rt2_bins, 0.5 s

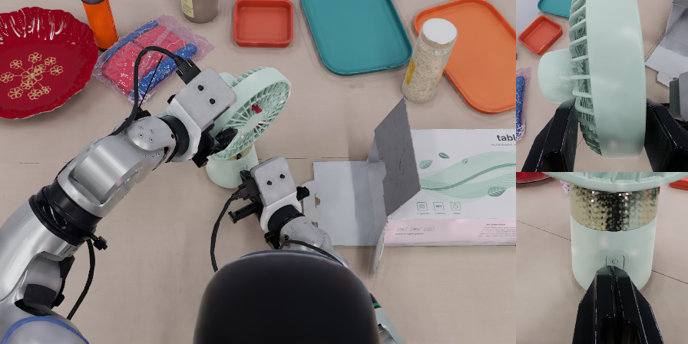R 407 49 43, 80 55 -26, 56 -83 -1, 0. L 400 79 193, 68 -46 -57, -68 -68 -26, 41. Camera -60 14 815, 52 2 -85, 5 -100 1

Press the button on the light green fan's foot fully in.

0 129 130 128 128 128 128 255 129 128 130 128 128 128 255
